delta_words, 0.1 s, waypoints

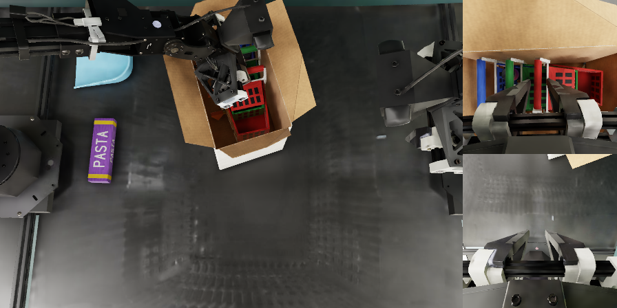R 229 524 167, -17 99 1, 1 -1 100, 25. L 2 665 316, 49 86 13, 26 0 -97, 24. Camera 802, -3 97 24, 100 3 0

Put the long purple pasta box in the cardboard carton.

R right 0 cw 1 open 2 L left 1 up 1 away 11 ccw 1 open 1
